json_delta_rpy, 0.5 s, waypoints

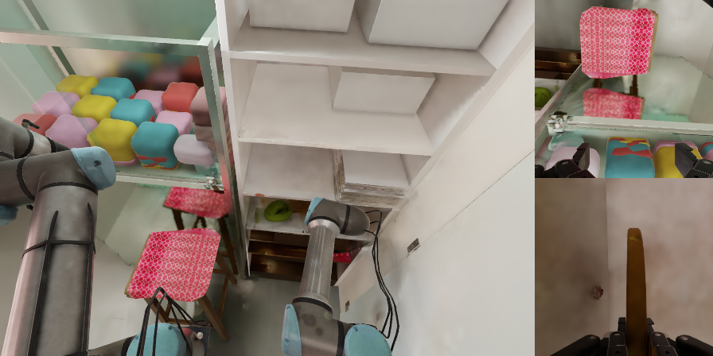R 911 -348 -212, 94 -18 -28, 28 -5 96, 19. L 379 471 402, 44 -1 -90, 2 100 0, 87. Camera -52 6 917, 64 -1 -77, 1 -100 2

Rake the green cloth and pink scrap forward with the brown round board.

{"right": {"position": {"x": 7.4, "y": -0.6, "z": -20.4}, "rotation": {"roll": 1.8, "pitch": 9.4, "yaw": 0.2}, "grip": 0.00}}
